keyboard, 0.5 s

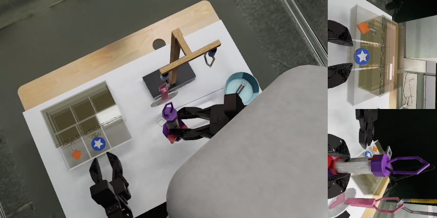R 28 816 105, -89 46 2, 11 16 98, 30. L -192 932 14, -37 56 74, 89 -1 46, 34. Camera 1023, 0 98 18, 100 0 0

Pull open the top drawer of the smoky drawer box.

R> x30 L> d7 r1 s14 x34
